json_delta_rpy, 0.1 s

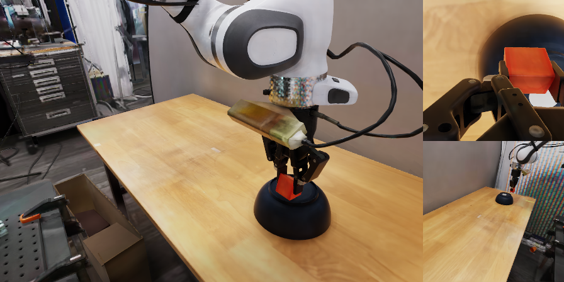R 613 -230 118, 1 -1 -100, 0 100 -1, 39. Camera 274 -529 443, 44 77 -46, 85 -52 -6

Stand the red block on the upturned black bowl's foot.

{"arm": {"position": {"x": 5.7, "y": 3.6, "z": -3.5}, "grip": 0.00}}
